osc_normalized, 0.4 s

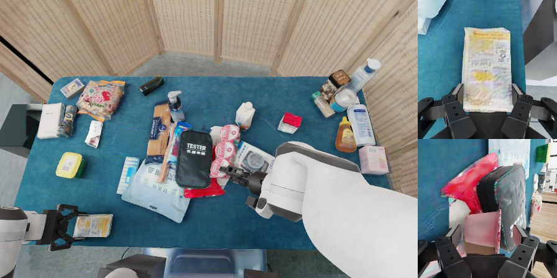R 404 -50 75, 28 76 -58, 16 56 81, 73. L 177 429 19, 7 -48 -87, -99 -14 -1, 64. Camera 230 -16 840, 36 6 -93, 12 -99 -1

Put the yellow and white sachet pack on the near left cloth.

[0.017, 0.039, -0.035, 0.012, 0.005, 0.003, 0.22, 0.000, 0.000, 0.000, 0.003, -0.004, -0.005, -0.99]
